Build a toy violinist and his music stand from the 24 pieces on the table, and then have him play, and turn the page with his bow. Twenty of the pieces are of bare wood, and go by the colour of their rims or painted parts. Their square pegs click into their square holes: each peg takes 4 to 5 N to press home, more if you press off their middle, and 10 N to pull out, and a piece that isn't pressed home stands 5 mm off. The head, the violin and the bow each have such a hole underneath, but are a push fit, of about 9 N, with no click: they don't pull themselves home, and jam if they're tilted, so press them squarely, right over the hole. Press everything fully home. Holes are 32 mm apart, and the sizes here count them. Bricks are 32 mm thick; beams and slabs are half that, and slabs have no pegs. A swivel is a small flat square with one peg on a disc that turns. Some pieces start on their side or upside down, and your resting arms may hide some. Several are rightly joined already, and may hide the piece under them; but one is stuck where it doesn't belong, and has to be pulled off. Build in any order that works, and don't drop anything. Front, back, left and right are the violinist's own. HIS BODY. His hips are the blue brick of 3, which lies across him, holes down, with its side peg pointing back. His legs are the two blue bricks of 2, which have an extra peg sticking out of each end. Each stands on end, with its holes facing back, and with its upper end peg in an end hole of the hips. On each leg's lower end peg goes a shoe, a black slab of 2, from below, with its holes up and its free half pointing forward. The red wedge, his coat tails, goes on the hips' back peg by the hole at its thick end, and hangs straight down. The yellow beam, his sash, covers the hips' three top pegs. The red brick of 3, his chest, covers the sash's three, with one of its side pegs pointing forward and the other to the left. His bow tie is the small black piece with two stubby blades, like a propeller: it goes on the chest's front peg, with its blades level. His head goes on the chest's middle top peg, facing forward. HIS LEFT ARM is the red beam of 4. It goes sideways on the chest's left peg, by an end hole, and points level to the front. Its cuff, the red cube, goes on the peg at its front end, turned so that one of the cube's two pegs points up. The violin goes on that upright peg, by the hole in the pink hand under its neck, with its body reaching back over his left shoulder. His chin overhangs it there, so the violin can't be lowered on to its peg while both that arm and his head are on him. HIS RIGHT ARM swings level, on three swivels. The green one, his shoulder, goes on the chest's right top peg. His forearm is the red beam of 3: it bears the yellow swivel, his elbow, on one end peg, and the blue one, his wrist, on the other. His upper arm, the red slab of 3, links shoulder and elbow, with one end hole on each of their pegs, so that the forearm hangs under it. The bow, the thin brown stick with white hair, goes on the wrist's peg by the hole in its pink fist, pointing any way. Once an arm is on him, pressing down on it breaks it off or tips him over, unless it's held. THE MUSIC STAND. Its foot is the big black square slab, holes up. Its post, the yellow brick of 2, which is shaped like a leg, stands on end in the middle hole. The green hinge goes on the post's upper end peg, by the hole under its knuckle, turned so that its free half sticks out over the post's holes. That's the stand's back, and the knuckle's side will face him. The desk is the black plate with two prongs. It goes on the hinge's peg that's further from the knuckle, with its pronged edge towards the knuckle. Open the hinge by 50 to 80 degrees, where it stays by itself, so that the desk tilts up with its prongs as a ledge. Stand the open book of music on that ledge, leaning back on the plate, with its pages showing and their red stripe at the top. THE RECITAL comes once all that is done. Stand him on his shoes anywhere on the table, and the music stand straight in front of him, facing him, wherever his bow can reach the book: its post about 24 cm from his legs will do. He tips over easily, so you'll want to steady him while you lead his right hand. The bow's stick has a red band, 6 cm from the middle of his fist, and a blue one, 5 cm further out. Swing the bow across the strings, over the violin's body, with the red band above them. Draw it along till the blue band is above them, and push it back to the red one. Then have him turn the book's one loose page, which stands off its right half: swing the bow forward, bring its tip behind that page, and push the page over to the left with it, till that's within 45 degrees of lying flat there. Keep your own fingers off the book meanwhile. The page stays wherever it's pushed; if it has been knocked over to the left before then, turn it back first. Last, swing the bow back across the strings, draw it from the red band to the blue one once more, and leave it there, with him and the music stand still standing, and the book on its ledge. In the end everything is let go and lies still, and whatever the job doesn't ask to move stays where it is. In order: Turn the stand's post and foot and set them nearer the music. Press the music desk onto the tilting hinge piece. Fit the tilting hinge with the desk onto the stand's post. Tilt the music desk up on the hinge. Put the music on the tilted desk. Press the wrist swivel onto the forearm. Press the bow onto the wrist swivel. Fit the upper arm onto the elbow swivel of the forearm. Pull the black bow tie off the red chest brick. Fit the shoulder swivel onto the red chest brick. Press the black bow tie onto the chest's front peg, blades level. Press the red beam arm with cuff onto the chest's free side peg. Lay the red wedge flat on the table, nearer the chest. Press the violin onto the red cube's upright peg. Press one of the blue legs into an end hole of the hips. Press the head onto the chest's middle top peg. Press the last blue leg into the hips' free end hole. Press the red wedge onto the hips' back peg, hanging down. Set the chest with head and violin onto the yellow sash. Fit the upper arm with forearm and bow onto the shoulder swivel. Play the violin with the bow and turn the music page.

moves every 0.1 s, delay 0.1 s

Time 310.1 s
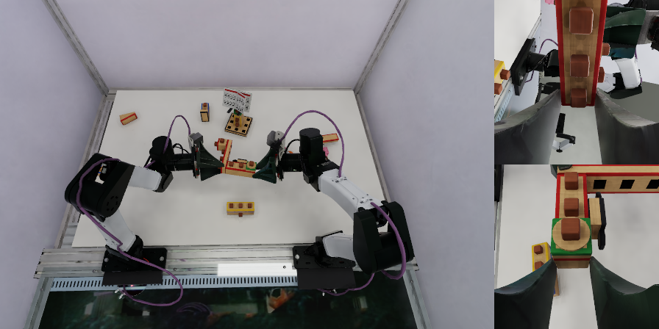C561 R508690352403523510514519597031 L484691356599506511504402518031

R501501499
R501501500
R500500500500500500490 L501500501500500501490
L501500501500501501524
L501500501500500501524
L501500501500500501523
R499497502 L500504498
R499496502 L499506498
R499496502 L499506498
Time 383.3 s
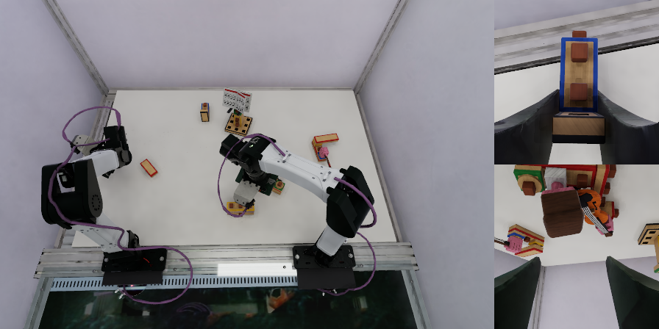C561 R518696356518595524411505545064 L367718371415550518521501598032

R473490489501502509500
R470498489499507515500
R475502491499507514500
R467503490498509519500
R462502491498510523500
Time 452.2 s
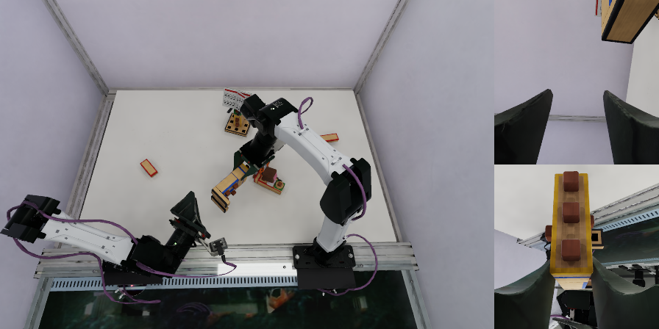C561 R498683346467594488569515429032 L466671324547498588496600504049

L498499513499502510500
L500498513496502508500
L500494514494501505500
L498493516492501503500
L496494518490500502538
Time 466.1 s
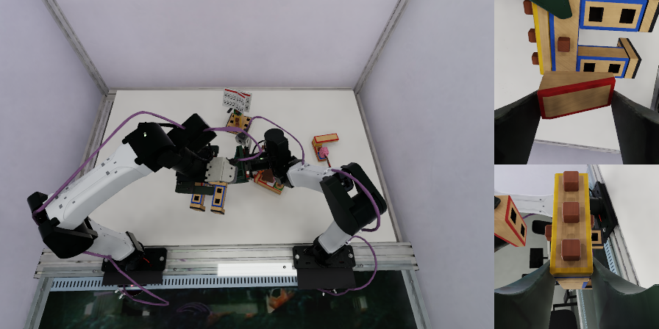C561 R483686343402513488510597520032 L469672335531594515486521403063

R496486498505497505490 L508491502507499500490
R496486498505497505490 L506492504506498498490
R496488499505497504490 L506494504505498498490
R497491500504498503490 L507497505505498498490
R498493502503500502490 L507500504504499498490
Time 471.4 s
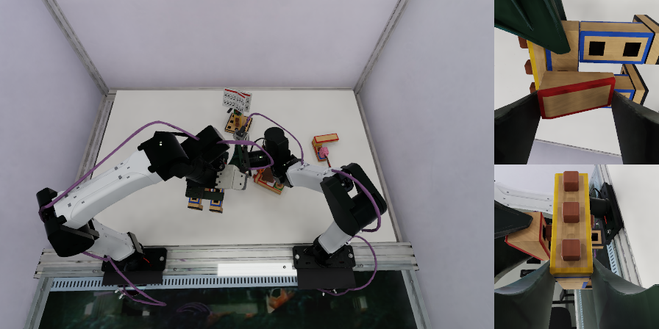C561 R481682343401509486505597525032 L474676335530593521485526405063

L500502501
L500502501
L500501501
L500502501
L500502501
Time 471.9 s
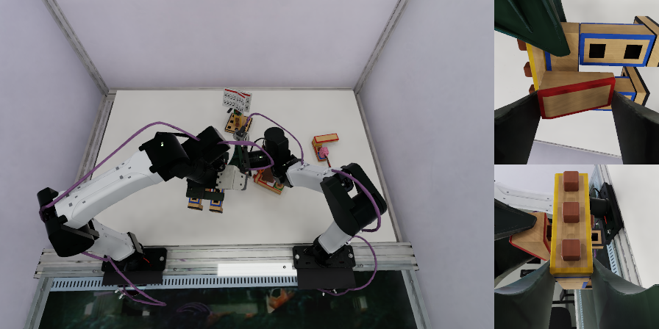C561 R481682343401509486505597525032 L474677335530593521485526405063

hold
hold
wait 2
L500502501
L500505502
R500488495504497503490 L498512501498500502490
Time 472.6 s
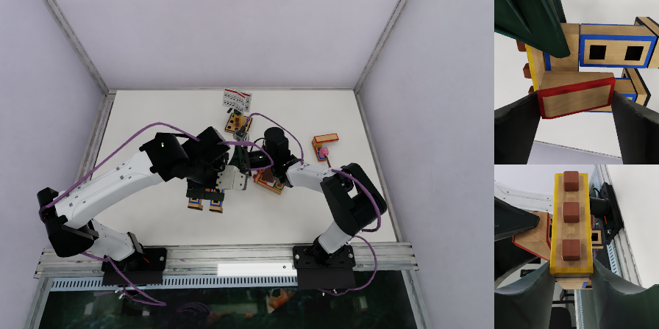C561 R481682343401509486505597525032 L474677336530593521485526405063

R500477491508493507490 L496517500496500505490
R500466486512490510490 L493522498495499508490
R501456482516487513490 L490527497493499511490
R502457482515487513490 L490525497494499511490
R502458483515488512490 L490524497494499511490
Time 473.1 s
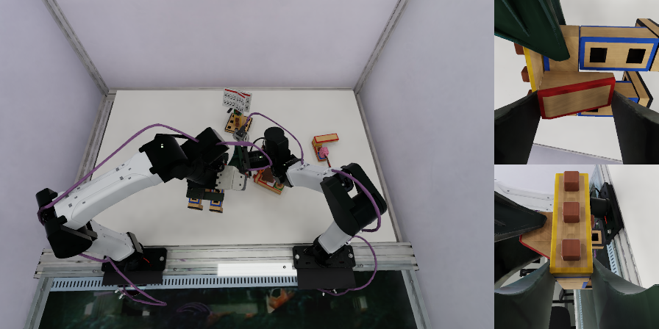C561 R481682343401509486505597525032 L474679336532593521485527405063

R501467487511491509490 L492519497495499509490
R501476491508493507490 L495514498496499507490
R501485494505496504490 L497509499498499505490
R500491497503498502490 L498506500499500503490
R500493498502498502490 L498505500499500503490
R501498499501499501490 L499502500499500502490
R501502500499501499490 L500500501500500501490
R501506502498501498490 L501498501501500500490
R501508502497502497490 L501496501
R501511503496503497490 L502495502501500499490
R500512502496503496490 L502495502
R500512502496503496490 L502495501
R500511501496502497490 L502495501
R501508501497502497490 L502496501
R500506500498501498490 L501498501501500500490
R500503499498500499490 L501499501
R500503499
R500504500
R500504500
R500504500
R500504500
R500504501
R500504501
R500504501
R500504500
R500503500
R500503500
R501503500
R501503500
R501502500499500500490 L500500501500500501524
R501500500 L500501501499500501524
L500501501499500501523
R501498499 L499503499
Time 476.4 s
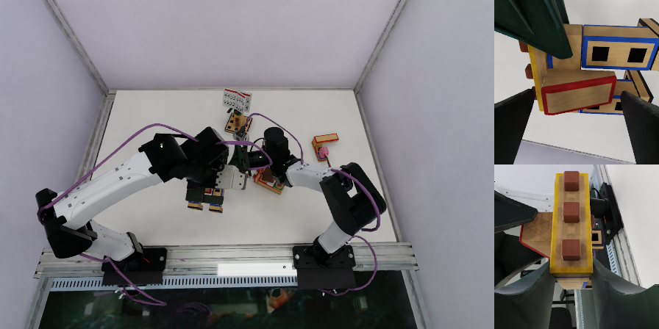C561 R481683343401510486506597524032 L474678337532592522486528405085

R501495499 L499505498
R501495499503500502490 L499505498
R501494499503500502490 L499505498
R501494499503499502490 L499505498
R501494499503499502490 L498500496
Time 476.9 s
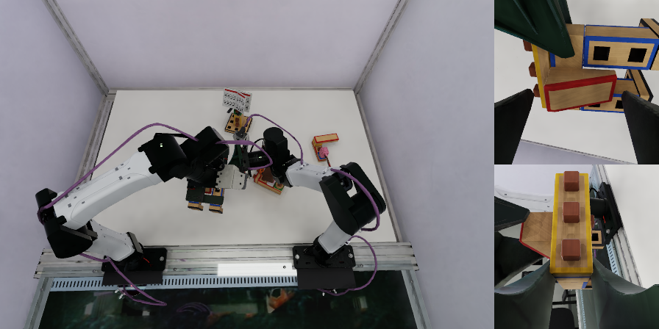C561 R481684343401510487507597523032 L474678337532592522486528405086

R501494499503499502490 L496494495
R501495498503499502490 L494487493
R501495499503499502490 L493482492
R501495499503499502490 L491480490
R501496498 L488480490
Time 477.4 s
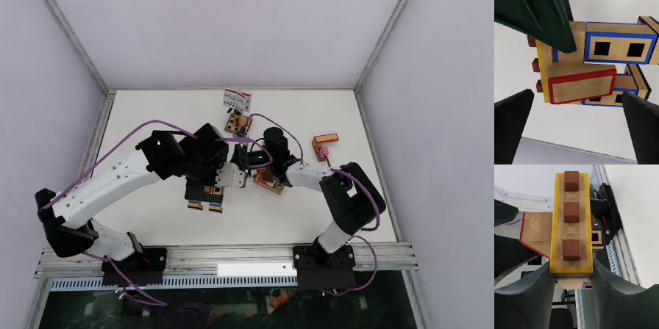C561 R481683343401510487507597524032 L474674336532592522486528405086

R501501501506500501490 L489487491498500502500
R502506505509500502490 L491494492498500503500
R501509510515501502490 L493501493498500503500
R501512516519502502490 L495501495
R499513521523503501490 L496501496
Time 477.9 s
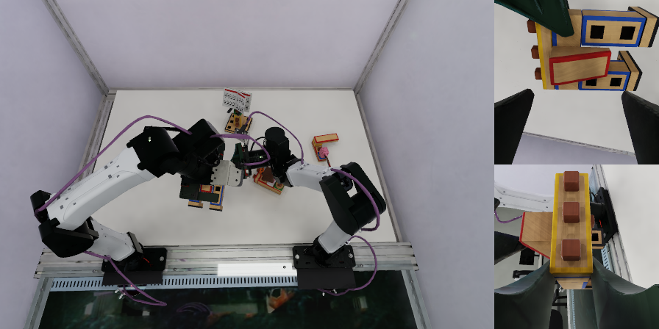C561 R482683344401508488504595532032 L472670335531592522485528405086

R498514526525504500490 L497500496
R497512530527506500490 L498500497
R497508534529508499490 L498500497
R496505536530509498490
R496504536530510497490
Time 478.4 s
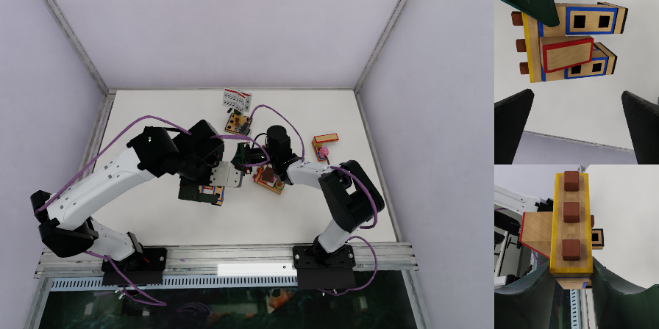C561 R482685350401509493503582557032 L471670334530593521485526405086

R496504534529510495490
R497504532529510494490
R498503531529510492490
R498500530530509492490
R499498529530509491490
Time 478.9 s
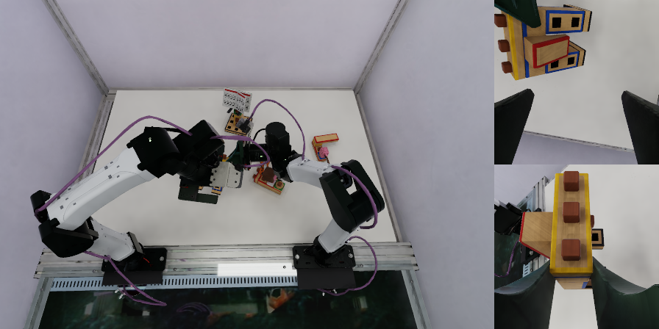C561 R482688358401514505513560579032 L471670334530593521485526405086

R499496528531508490490
R500498526531508489490
R499499524531507488490
R499503521530506487490
R499506521529506486490
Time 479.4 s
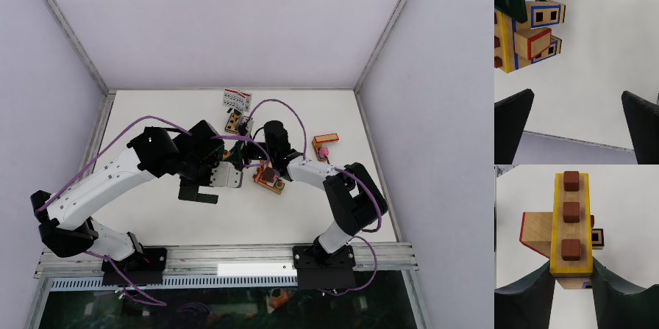C561 R483691365404522517524532592032 L471670334530593521485526405086

R500511519525505488490
R500512516520504490490
R500514513516503492490
R500513510511502494490
R499516506508502495490
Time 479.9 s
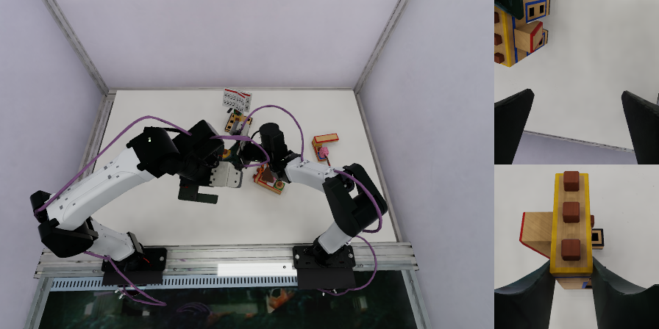C561 R483695368408528526529508595032 L471670334530593521485527405086

R498516506505501497490
R497517505504501498490
R497516505504501498490
R497514505504501498490
R497513505504501499490
